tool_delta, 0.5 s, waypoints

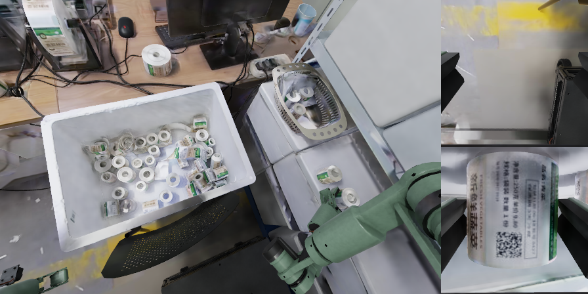R 509 561 60, 75 34 57, -60 0 80, 62. L -334 629 -150, 1 100 -2, 94 0 35, 75. Camera 880, 16 92 36, 98 -17 0

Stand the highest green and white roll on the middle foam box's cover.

R506499502501501500486 L500500500500500500500
